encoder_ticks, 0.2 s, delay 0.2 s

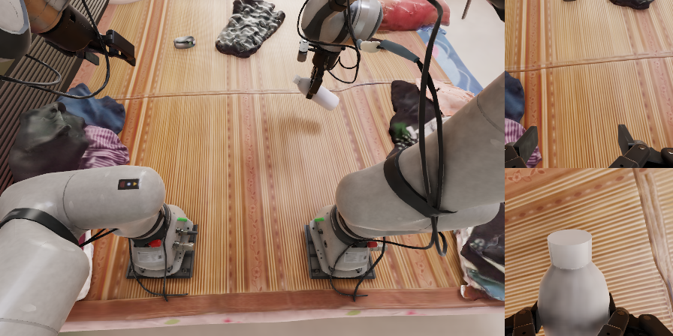R joints 1 8 4 -133 9 135 -79, 494 -229 143, -9 12 -99, 97 -23 -12, 65. L joints 7 -64 3 -164 -2 127 12, 345 335 380, 45 -1 -89, -4 -100 0, 89. Camera -96 -6 712, 41 0 -91, 0 -100 0
2055,2139,2092,540,2151,3588,1144,65,2128,1325,2084,178,2020,3495,2183,89

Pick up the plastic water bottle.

1925,2167,2079,595,2419,3479,743,25,2128,1325,2084,178,2020,3495,2183,89
